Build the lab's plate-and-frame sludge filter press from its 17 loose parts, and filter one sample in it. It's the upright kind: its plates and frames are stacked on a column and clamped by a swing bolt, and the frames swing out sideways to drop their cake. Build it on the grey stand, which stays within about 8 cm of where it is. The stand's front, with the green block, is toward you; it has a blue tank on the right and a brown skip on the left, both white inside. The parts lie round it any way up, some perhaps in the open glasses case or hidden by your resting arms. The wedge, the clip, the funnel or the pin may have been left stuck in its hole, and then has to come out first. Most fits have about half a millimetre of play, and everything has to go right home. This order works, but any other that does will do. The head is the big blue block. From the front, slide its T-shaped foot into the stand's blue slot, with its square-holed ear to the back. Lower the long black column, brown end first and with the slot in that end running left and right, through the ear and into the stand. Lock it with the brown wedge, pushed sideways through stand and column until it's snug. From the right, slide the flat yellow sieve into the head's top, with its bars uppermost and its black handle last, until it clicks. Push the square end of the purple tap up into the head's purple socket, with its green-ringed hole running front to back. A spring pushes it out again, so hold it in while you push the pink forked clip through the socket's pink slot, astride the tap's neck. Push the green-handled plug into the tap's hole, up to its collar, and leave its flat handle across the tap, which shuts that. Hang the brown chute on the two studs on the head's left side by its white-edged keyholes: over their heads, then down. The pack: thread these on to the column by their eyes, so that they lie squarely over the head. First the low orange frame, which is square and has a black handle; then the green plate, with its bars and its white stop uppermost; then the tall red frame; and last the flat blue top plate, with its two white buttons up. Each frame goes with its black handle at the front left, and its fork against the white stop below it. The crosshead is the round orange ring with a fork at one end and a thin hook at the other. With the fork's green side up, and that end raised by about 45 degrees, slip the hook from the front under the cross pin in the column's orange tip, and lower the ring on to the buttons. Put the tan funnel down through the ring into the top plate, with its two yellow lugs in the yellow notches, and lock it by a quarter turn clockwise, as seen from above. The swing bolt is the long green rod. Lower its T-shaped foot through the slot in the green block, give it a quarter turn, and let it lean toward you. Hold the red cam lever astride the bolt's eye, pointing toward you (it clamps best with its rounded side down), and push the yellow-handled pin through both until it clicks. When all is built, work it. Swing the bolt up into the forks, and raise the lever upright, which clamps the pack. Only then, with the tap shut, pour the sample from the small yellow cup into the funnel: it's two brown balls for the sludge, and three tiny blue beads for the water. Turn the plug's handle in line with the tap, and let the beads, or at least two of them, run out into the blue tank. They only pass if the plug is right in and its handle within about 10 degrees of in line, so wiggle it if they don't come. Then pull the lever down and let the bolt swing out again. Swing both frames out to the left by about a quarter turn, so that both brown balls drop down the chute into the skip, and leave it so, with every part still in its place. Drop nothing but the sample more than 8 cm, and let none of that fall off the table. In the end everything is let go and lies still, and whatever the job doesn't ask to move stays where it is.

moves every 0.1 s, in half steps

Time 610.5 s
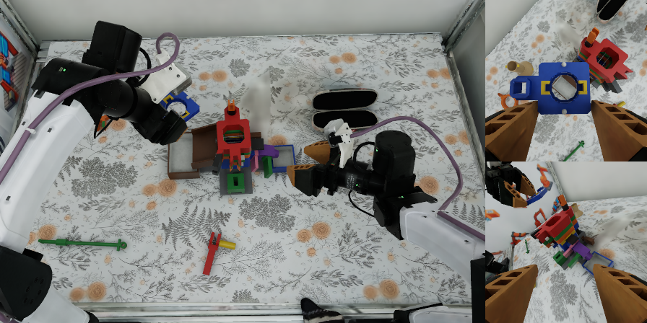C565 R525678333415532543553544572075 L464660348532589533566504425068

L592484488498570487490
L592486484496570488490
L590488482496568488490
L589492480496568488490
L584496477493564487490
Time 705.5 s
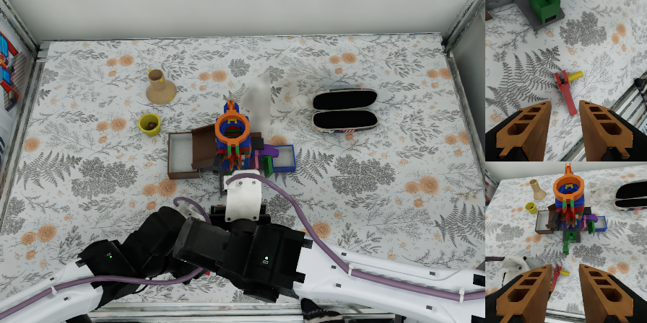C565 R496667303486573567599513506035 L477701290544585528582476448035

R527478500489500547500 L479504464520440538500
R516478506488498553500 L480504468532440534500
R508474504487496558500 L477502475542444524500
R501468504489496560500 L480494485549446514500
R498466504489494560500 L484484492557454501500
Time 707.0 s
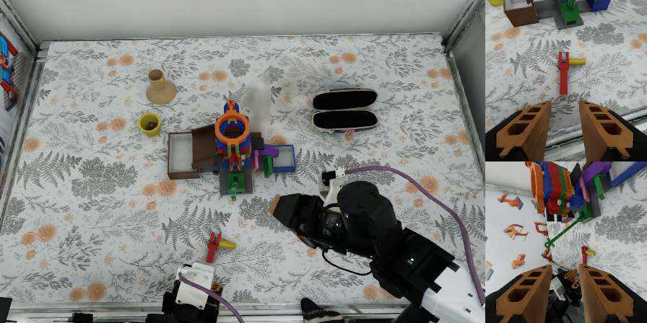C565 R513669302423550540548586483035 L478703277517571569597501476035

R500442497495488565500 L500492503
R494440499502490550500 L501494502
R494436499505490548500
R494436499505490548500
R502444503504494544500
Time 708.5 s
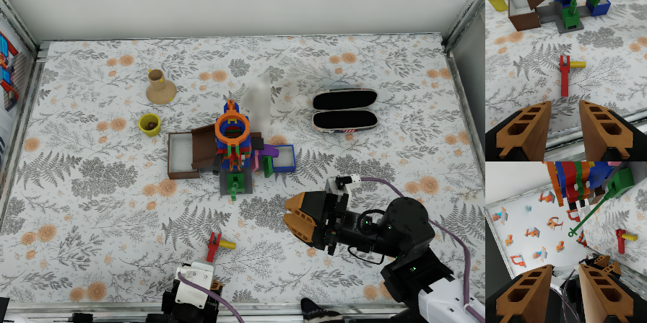C565 R516663301405509531500596471035 L478702277516570570597501477035

R500484507507502503500
R501490504
R501490504
R501492504
R501494504
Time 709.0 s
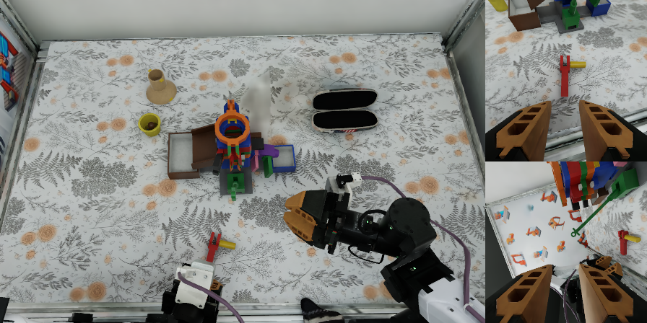C565 R516662301405508531499596473035 L478702277516570570597501477035

R500494503
R500494503
R500494503
R500494503
R500496503
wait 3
L501514509498502501500
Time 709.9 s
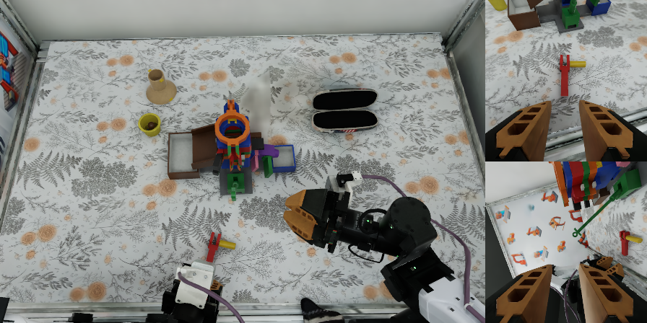C565 R516661301405507532499596474035 L478702277516570569597501477035

L503528518
L502526516
L506530515500502503500
L510532515
L507532513498502504500
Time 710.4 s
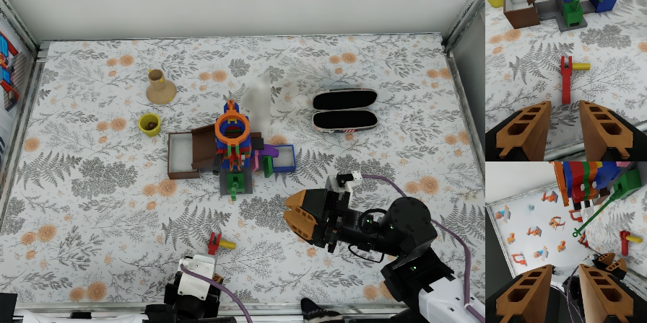C565 R516661301405507532499596474035 L478705281515571569597501477035

L505530511
L507526510
L505526511
L503524508
L506522508
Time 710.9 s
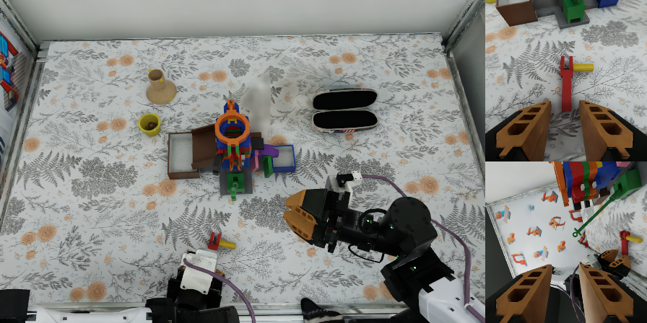C565 R516661301405507532499596474035 L478708283515571568597501477035

L506524508
L504526509
L502522506
L501516502
L502514499
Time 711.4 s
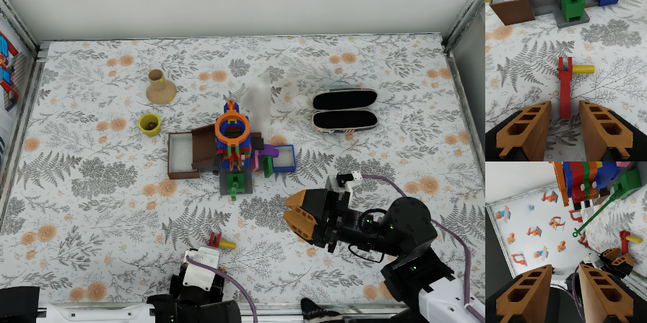C565 R516661301405507532499596474035 L479710285515571568597501477035

L499514498
L499514498
L496514498
L496512498
L499506498
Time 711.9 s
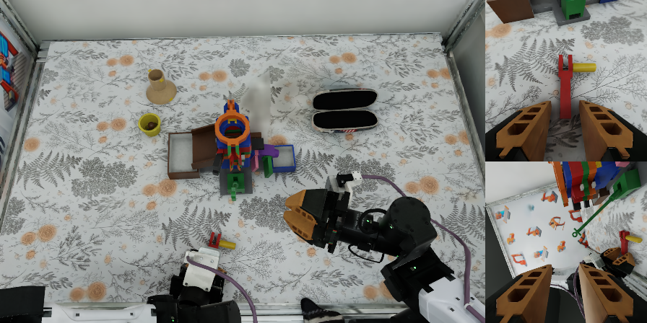C565 R516661301405507532499596473035 L479711285515571568597502476035

L500504500
L499504498
L497504500
L496504498
L496504498
L496504498
L496504498
L494504499
L494504499
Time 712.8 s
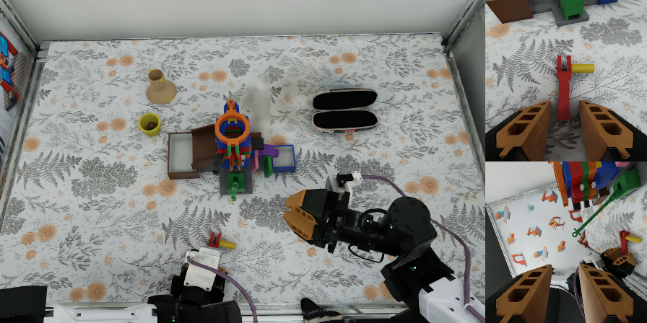C565 R516661301405507532499596473035 L480711285516571568597501476035

L494504499500502503471
L496504498500502503471
L496502498500500503486
L496502498500500503493
L494502499500500503493
L494502499500500503493
L494488499
L494472499
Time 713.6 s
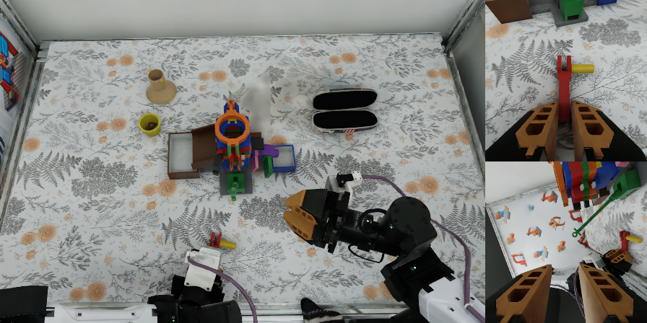C565 R516661301405507532499596474035 L480711285516571569597501476013

L494448499
L500424500
L512428503501500494490
L522440507503498488490
L519460506505498489490
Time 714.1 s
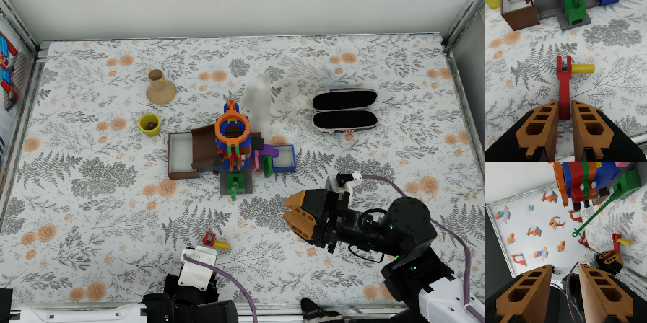C565 R516661301405507532499596474035 L477706284513573567597506475013

L521464505505498489490
L526464509504498485490
L529462509506498484490
L529464509506498484490
L522472507503498488490
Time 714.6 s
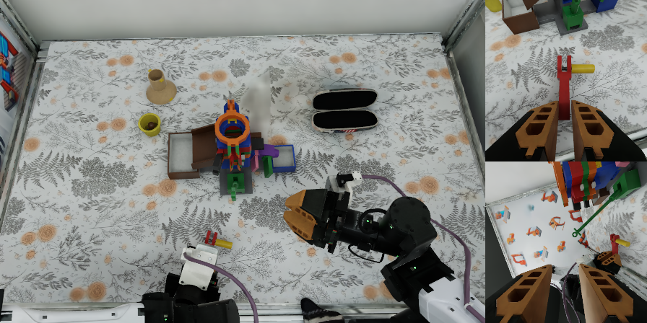C565 R516661301405507532499596474035 L478704284514573567597504475013

L512484506504498492490
L503494505
hold
L498498504
L498498504
hold
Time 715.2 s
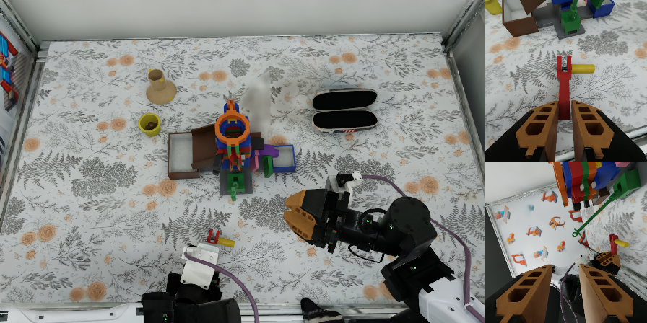C565 R516661301405507532499596474035 L479702284516572568597502476013

hold
hold
hold
hold
hold
L486464488500494500490
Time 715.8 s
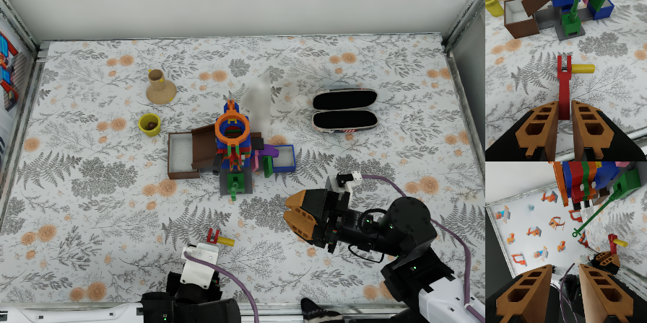C565 R516661301405507532499596474035 L479701285516571568597502476013

L474424477502490499490
L478386479504482499490
L486370483506478501490
L495378496506472508490
L497388502506470515490
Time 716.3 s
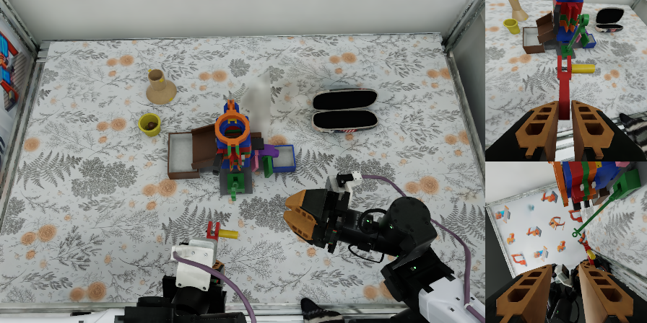C565 R516661301405507532499596474035 L483677282516568572599491486013

L515404514505470521490
L530414521505472521490
L527446525505478521490
L515474524504484519490
L502496523502486520490
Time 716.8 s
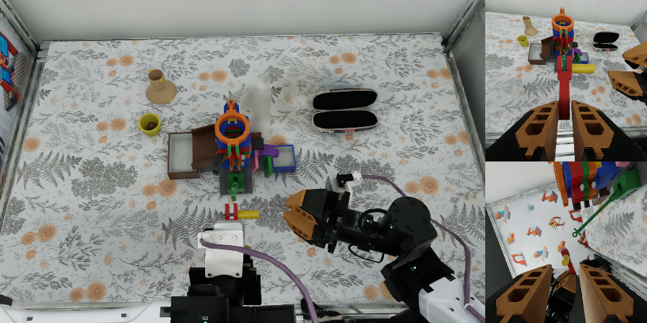C565 R516661301405507532499596474035 L494662286506566575600492499013

L502500520501490519490
L507498517502492516490
L505500514500494514490
L500502510500496514490
L495506513500496514490
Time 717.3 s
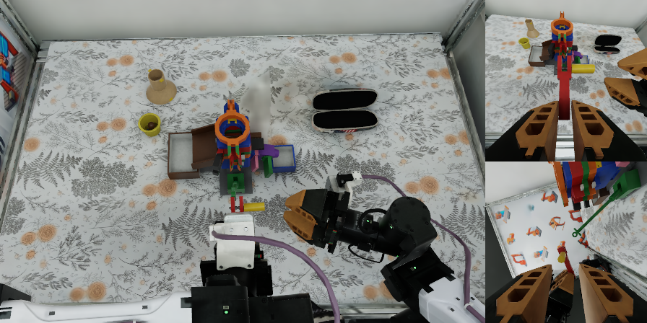C565 R516661301405507532499596474035 L497661288502566575600493503013

L492510516500498514490
L492512520500498514490
L493514517500500514490
L497514512501500512490
L499514506501502512490
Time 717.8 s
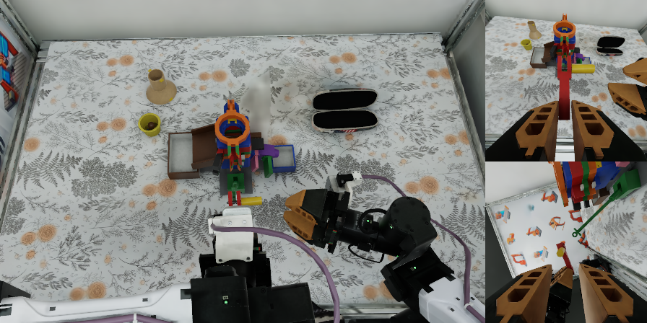C565 R516661301405507532499596474035 L496661290500565576600494505013

L498514504501502512490
L498514504499502513490
L495514503499500513490
L495514503500500510490
L496512501500500510490
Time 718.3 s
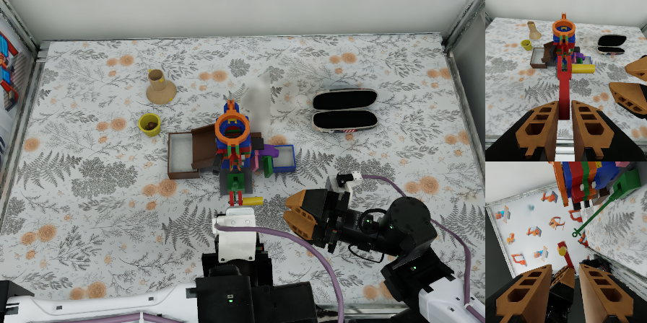C565 R516661301405507532499596474035 L496662291499565576600497504013

L496504501500500507490
L494504499
L494500499
L494498499
L496498501
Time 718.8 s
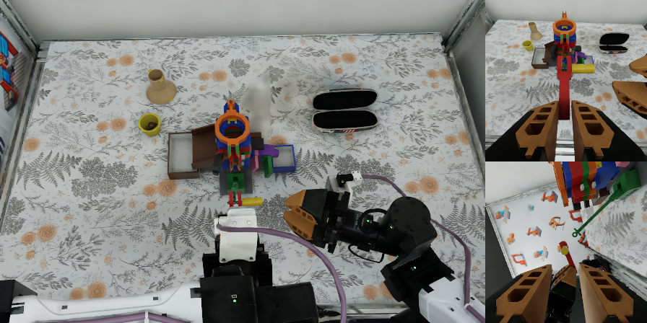C565 R516661301405507532499596474035 L496663291497565576600499504013

hold
hold
hold
hold
R482500506
R465500510
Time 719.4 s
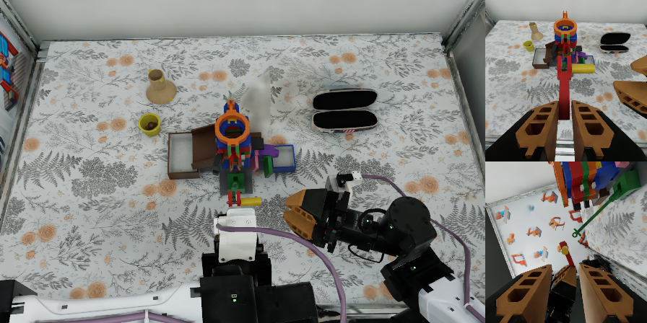C565 R516661301405508532499596474035 L495663291497565576600500504013

R454500518
R455494520505502504500
R466488522506504505500
R472480520510504507500
R476478517509504509500
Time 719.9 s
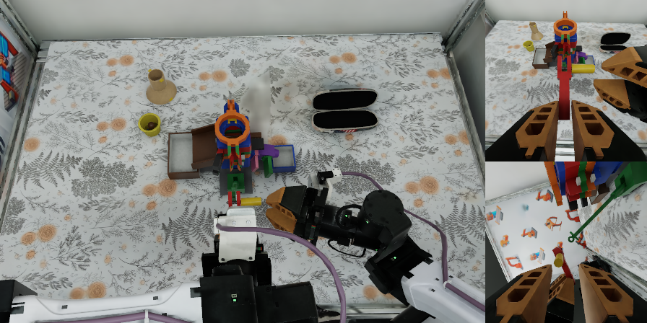C565 R508664304405511530502596472035 L495663291497565576600500504013

R476482515507504507500
R481484511505502507500
R481486511505502507500
R481486511503502508500
R480488510502502506500
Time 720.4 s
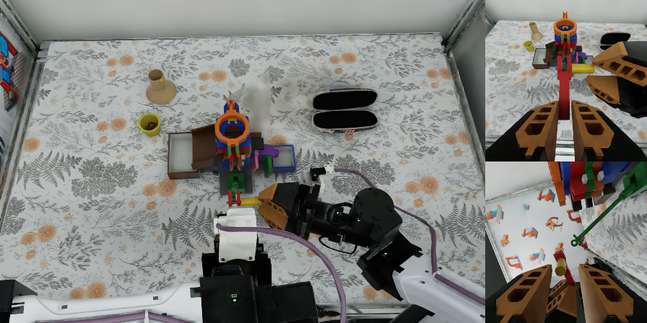C565 R505663305405510531501596473035 L495663291497565576600500504013

R486488508502502506500
R492486506502502506500
R495488506502502506500
R495490503
R495490503
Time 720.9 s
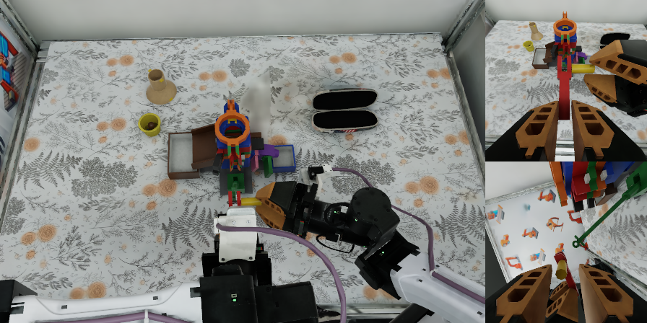C565 R504663305405509531500597474035 L496663291497565576600500504013

R495492503
R494492502
R496494501
R498494501
hold
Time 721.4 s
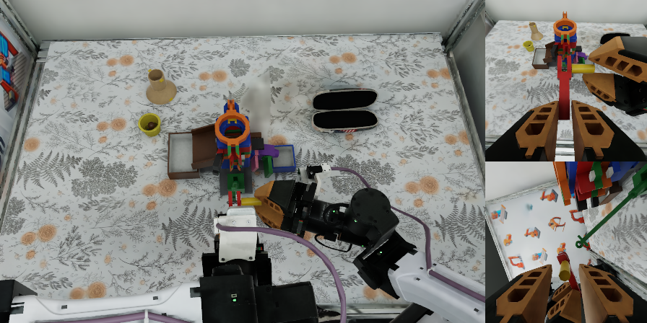C565 R503662306405507532498597474035 L496663291497565576600500504013

hold
hold
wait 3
R499504498499500498493
R498504497499500498493
R498504497499500498487
